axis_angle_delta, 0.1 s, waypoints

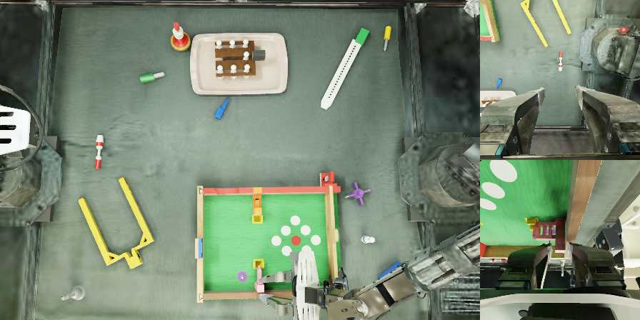R -225 -64 60, 0 68 -73, -100 -1 -1, 21. L 1 294 339, 0 0 -100, 0 100 0, 37. Camera -116 -4 858, 18 -2 -98, 0 -100 2

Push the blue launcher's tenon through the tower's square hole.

right position: -0.1 0.0 0.4; rotation: 0.22 0.25 -0.94 0.2; gripper: 2.1
left position: 0.0 0.0 0.0; rotation: -0.75 0.42 0.51 0.4; gripper: 3.7
